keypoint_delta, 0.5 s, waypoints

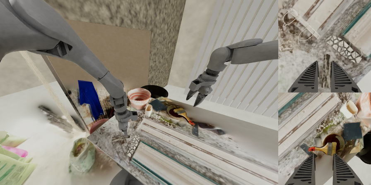R 394 382 467, 0 99 17, -34 -16 93, 60. L -96 593 348, 2 100 2, 23 2 -97, 43. Base. Camera 638, 0 54 84, 100 -1 0

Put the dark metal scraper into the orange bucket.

R500500500498499504502500496 L501515496496498488497501497 B500500500
